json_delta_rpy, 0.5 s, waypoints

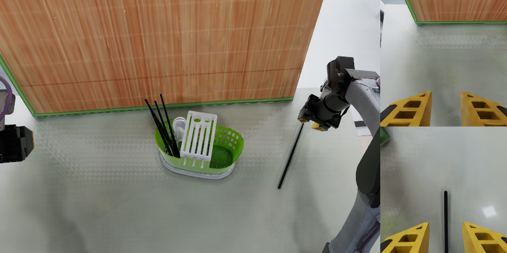R 417 -360 52, 9 12 -99, -50 -85 -15, 29. L 287 365 308, 50 5 -86, 4 -100 -4, 25. Camera 32 22 849, 44 -2 -90, -5 -100 -1

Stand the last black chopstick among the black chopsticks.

{"right": {"position": {"x": -1.3, "y": 0.2, "z": -0.1}, "rotation": {"roll": 0.0, "pitch": 0.4, "yaw": 0.0}, "grip": 0.30}, "left": {"position": {"x": -11.5, "y": -6.2, "z": 2.7}, "rotation": {"roll": -1.6, "pitch": 2.0, "yaw": -1.9}, "grip": 0.28}}
